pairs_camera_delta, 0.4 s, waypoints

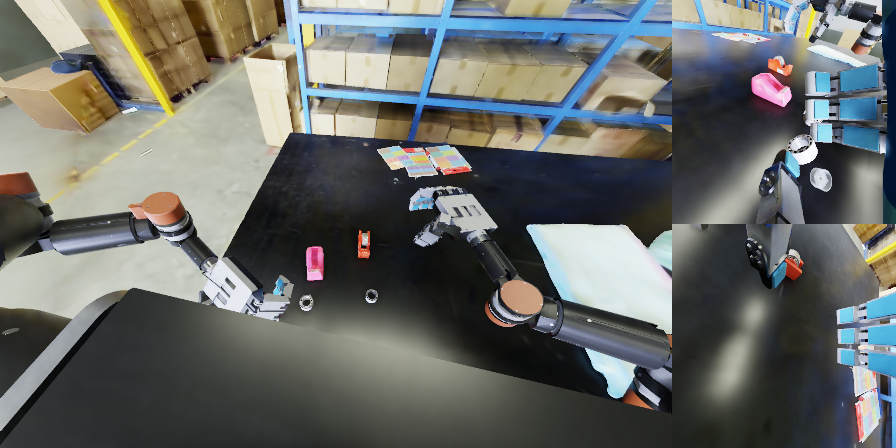R 259 14 661, -15 54 83, -40 73 -56, 99, tips -100 -46 146, -136 -163 144, -109 -182 141, -80 -198 138. L -183 206 609, 43 3 90, 90 10 -43, 21, tips -100 66 135, -95 109 132, -62 112 121, -34 123 112. Base. Head 12 52. Camera 650, -1 -62 -78

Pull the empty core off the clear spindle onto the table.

R: position x=+0 y=+0 z=+0 grip=+2 thumb thumb_x=+0 thumb_y=+0 thumb_z=+0 index index_x=+0 index_y=+0 index_z=+0 middle middle_x=+0 middle_y=+0 middle_z=+0 ring ring_x=+0 ring_y=+0 ring_z=+0 | L: position x=+1 y=-8 z=-11 rotation rx=-0.2 ry=+0.0 rz=+0.1 grip=-1 thumb thumb_x=+0 thumb_y=+0 thumb_z=+0 index index_x=+0 index_y=+1 index_z=+0 middle middle_x=+0 middle_y=+0 middle_z=+0 ring ring_x=+0 ring_y=+0 ring_z=+0 | base forward=+0 left=+0 turn_left=+0.0 | head pan=+0.1 tilt=-0.1
